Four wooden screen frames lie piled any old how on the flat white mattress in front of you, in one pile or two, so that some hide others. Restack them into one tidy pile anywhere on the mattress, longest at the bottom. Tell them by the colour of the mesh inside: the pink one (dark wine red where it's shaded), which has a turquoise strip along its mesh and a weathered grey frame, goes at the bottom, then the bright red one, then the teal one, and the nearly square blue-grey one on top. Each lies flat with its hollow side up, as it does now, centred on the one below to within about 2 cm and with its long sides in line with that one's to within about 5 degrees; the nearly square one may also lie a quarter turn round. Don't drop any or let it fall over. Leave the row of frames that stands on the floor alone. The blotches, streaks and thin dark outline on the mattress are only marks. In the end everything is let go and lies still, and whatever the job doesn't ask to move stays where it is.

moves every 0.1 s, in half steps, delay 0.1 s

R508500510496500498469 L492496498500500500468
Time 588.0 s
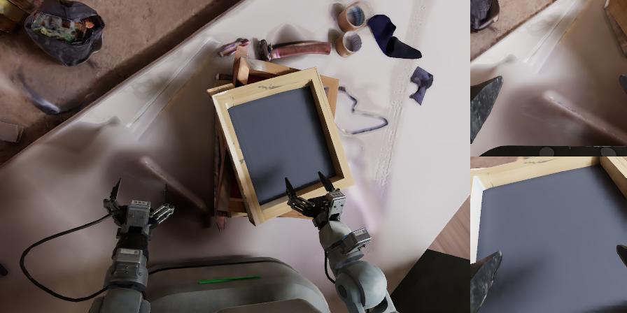C574 R599682252486558580599502515102e629606109 L498685249512561578599498487101e471603107

R517500519494498498469 L482492497500500500468
R536494544488496495476 L462486496500500500476
R551496558478494491493 L450480494500500500493e458468496
R562488577471490487500e577560611 L430470491e452456492
R568486583465488486500e748468711 L417466488
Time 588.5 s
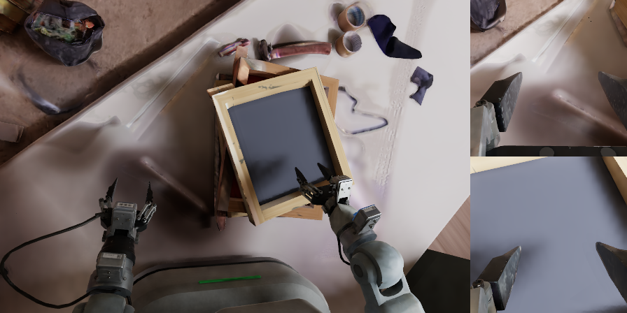C574 R606685258486572568598502519071e637610121 L491682248512561578599497487070e466599107

R572484589461488484500 L407462486
R581506574447484476500e776308838 L403462486
R612512575441484471500e704272847 L413466488
R654510581438488463500e633240834 L423470489
R680510574444496462500e577246777 L442478491
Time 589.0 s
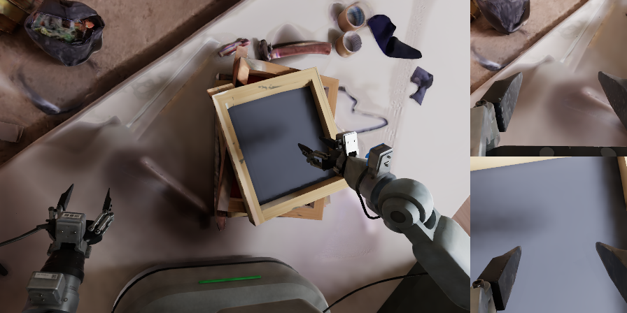C574 R605683274479585548594505533071e676599168 L470673245512561578599497487070e459588104

R708506575448504462500e543248740 L452484492
R725504570458512462500e526274687 L468490493
R729500566466516463500e514302641 L476492495
R713492558477520469500e510338594 L490496496
R674484548487518477500e506382554 L496500498
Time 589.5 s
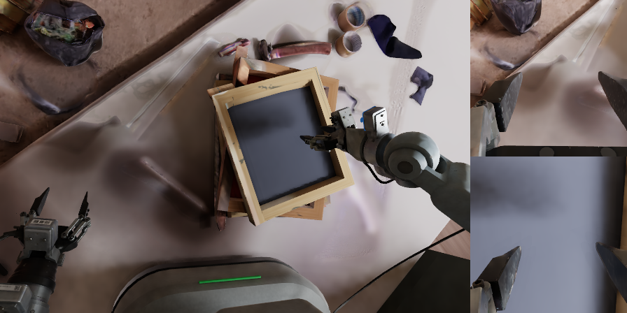C574 R613688281484595527592504540071e682578201 L461670243512561578599498487070e457583103

R616482535495514484500e503430524
R545490516500506492500
hold
hold
hold
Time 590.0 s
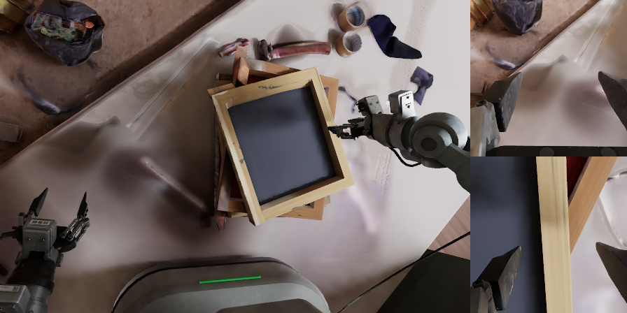C574 R632686286495597524595497533071e683565207 L461670243512561578599498487070e457583103

hold
R498514500
R498528500
R500548500500498502500
R502562498e485508531
R506558496e483504533
R508546498
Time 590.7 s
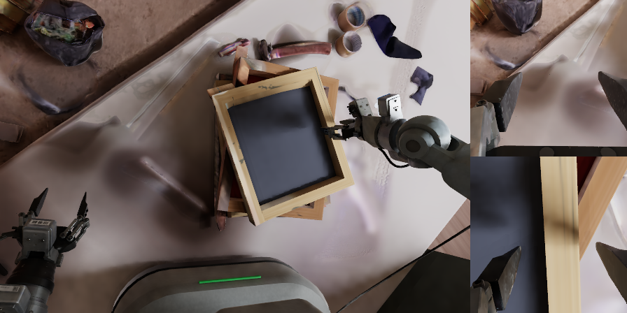C574 R631695286493597524594498534071e681566211 L461670243512561578599498487070e457583103

R506528504
R504522500
R502512498
R502506498e496492510
Re496492508
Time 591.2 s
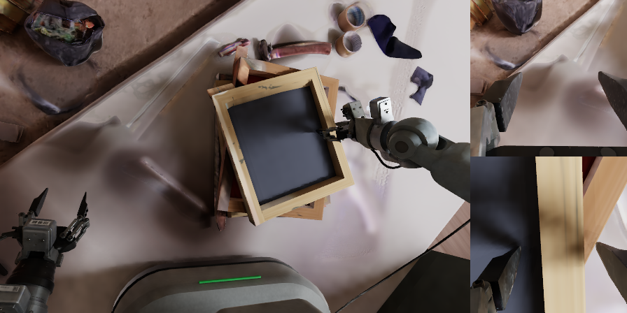C574 R631701286494597524594498533071e679568214 L461670243512561578599498487070e457583103

hold
hold
hold
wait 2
R500500502500500500460
R500500502500500500460
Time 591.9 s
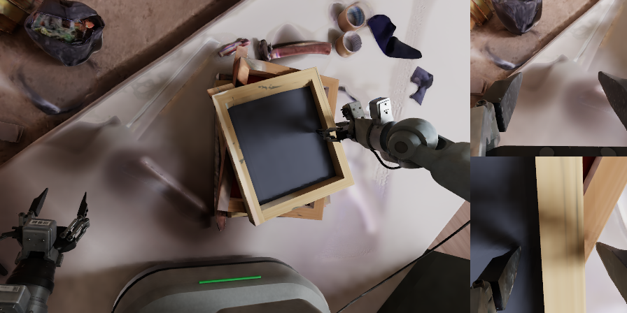C574 R631701286494597523594498533066e679567215 L461670243512561578599498487070e457583103

R500500500500500500460
R500500500500500500460
R496500498500500500465
R496500498500500500465
R496500498500500500465
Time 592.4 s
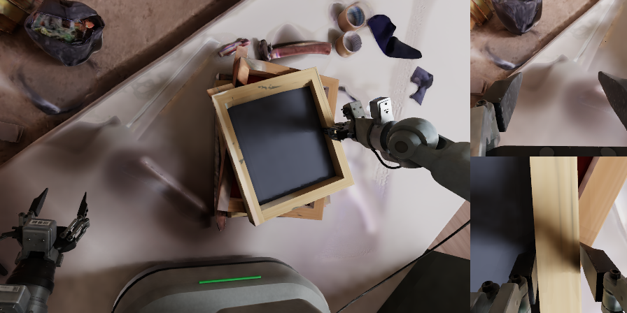C574 R632701286494597524594497533036e679567215 L461670243512561578599498487070e457583103

R498486500500500502490
R498474500498500506490
R500452502498502510490
R504434510498502510490
R499440514500502510490e511462485
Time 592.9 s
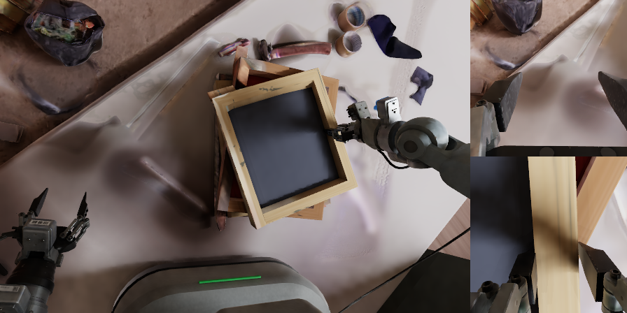C574 R633696284491597521594502533036e681564213 L461670243512561578599498487070e457583103

R493452518502502508490e504466498
R496476510
R498490504
R498494502
R496492504
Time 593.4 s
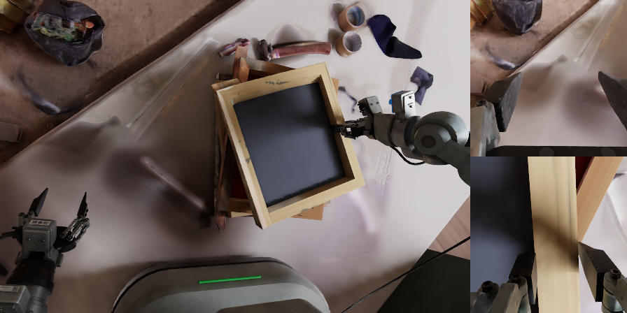C574 R632689286488597521594505532036e682559211 L461670243512561578599498487070e457583103

R496492506
R496494506
R498494504
R498496504
R498496504
hold
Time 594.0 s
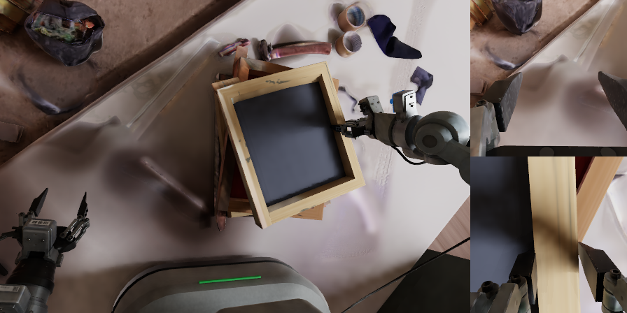C574 R632689286487597522595505532036e682559211 L461670243512561578599498487070e457583103

hold
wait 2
R486500497
R474500493
R445502486500502500490
R425504479
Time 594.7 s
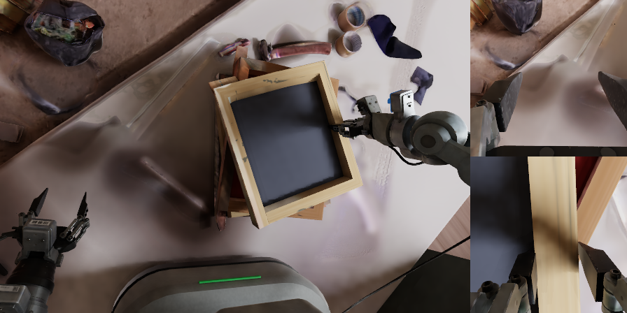C574 R629688286488597522595505531036e681559212 L461670243512561578599498487070e457583103

R394504469500504502490e478506543
R378504461500508502490e470512553
R370504458500508500490
R368506456498508500490
R364504458498508502490
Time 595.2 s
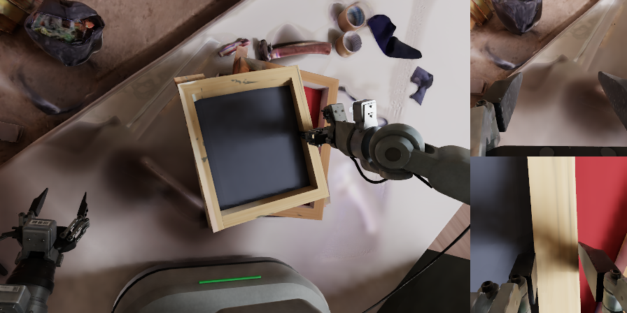C574 R602689279490597523597505523036e674564223 L461670243512561578599498487070e457583103

R366502460500510502490
R368502460500510502490e436570551
R368504458500510502490e428580547
R364504458500512502490
R366504460500512502490
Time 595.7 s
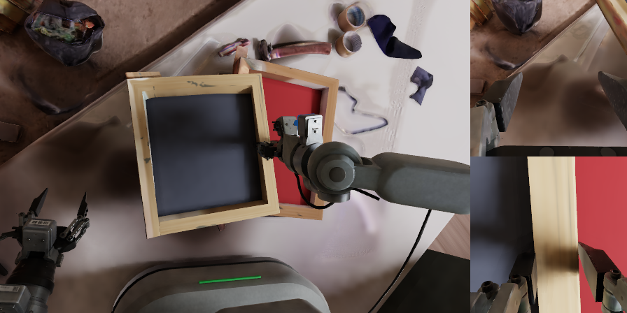C574 R570689270492597524599505512037e657577238 L461670243512561578599498487070e457583103

R370504464500510502490
R376504468500510500490e395572527
R391512471500508500490e405568516
R403518474500506502490
R433544483
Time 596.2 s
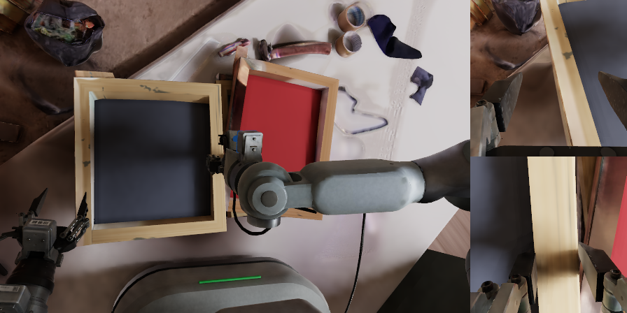C574 R539691261493597524600506504037e632593247 L461670243512561578599498487070e457583103

R450564490502504500490
R467596489
R473618489
R481620489
R488610493e468574447
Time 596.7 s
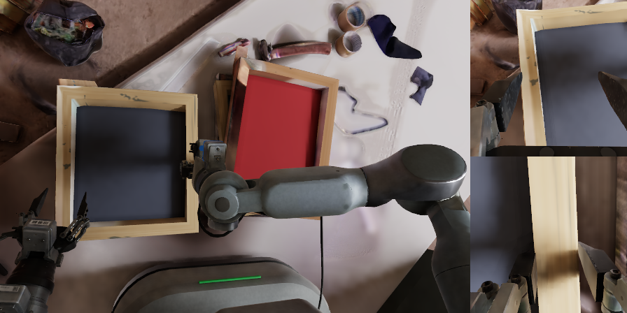C574 R527710258492597525600507501037e618605244 L461670243512561578599498487070e457583103

R494586496e480566449
R496568492498504500490
R494548496
R494536500
R498526498e495524476
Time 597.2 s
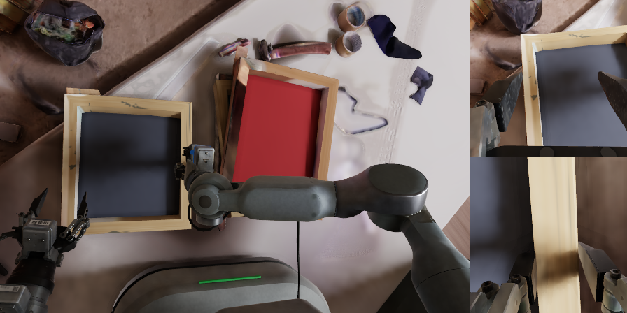C574 R526728258493597525600507500037e613616236 L461670243512561578599498487070e457583103

R500520496e499524476
R498510492
hold
hold
hold
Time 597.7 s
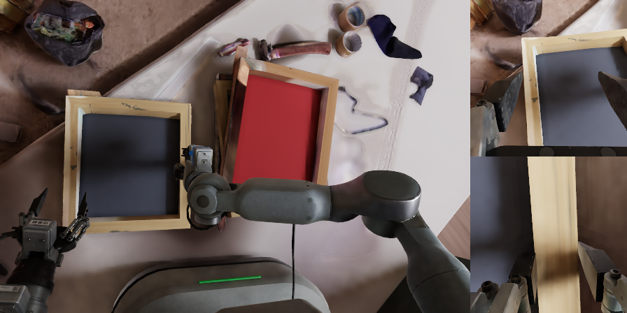C574 R526731258493597525600507500037e613619233 L461670243512561578599498487070e457583103

hold
hold
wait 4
R500500500500500500535
R500500500500500500535
R502502500500500500531
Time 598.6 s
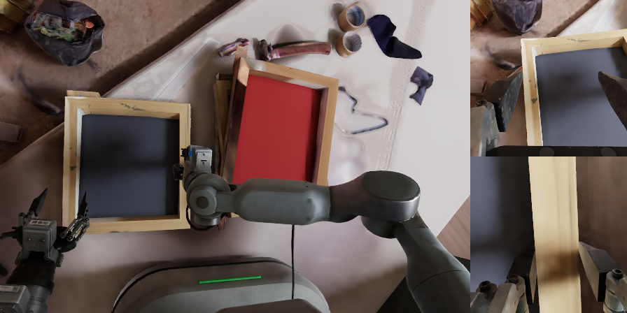C574 R525731258493596525600507501048e612619233 L461670243512561578599498487070e457583103

R510504500500500498513
R510504500
R508504500
R506502500
R504502500
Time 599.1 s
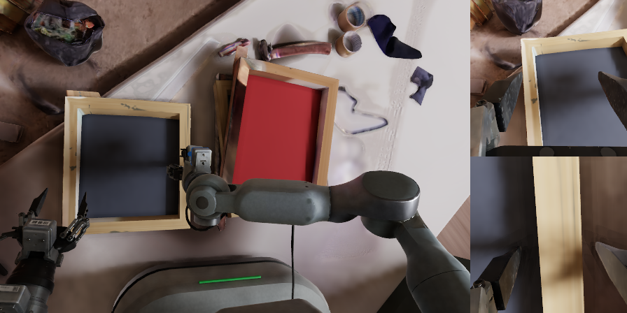C574 R525731258493596525600507501070e612619233 L461670243512561578599498487070e457583103

R502486500
R500468500
R496432500
R496404502e530488507
R494394506e532486507
